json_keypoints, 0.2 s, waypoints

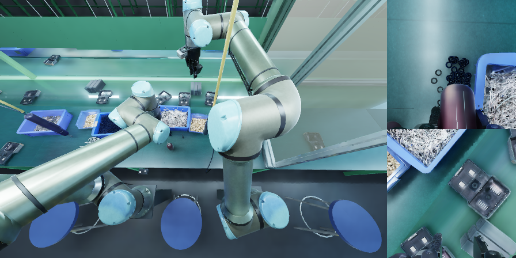R 696 13 269, 1 -1 -100, 80 60 0, 34. L 406 221 117, -1 4 -100, 100 2 0, 37. Camera 75 4 756, 45 1 -89, 1 -100 0
{"right": {"points": [695.6, 13.6, 388.5, 675.1, -3.4, 268.5, 717.9, 29.1, 268.6]}, "left": {"points": [406.6, 216.0, 237.1, 434.3, 221.9, 117.1, 377.6, 220.5, 117.3]}}

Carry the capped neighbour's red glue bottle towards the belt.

{"right": {"points": [695.6, 13.6, 388.6, 675.1, -3.4, 268.6, 717.9, 29.0, 268.7]}, "left": {"points": [466.5, 199.3, 248.5, 476.5, 176.6, 130.7, 456.5, 176.1, 130.8]}}
